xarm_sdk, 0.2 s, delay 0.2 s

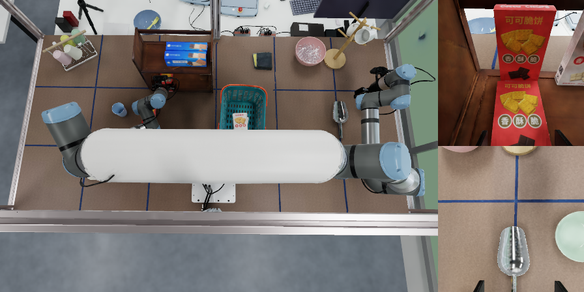R 445 -833 237, 2 13 -99, 0 -99 -13, 87. L 612 317 60, 71 3 -71, 4 -100 0, 87. Camera -152 -17 1611, 22 -1 -98, 0 -100 1
right.set_servo_cartesian([444.6, -832.9, 237.3, -172.7, -1.4, 0.1])
right.set_gripper_position(846)
left.set_servo_cartesian([612.2, 316.8, 60.0, 179.9, -45.1, 2.2])
left.set_gripper_position(845)

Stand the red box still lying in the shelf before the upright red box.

left.set_servo_cartesian([626.5, 317.6, 43.8, 180.7, -44.6, 2.1])
left.set_gripper_position(837)
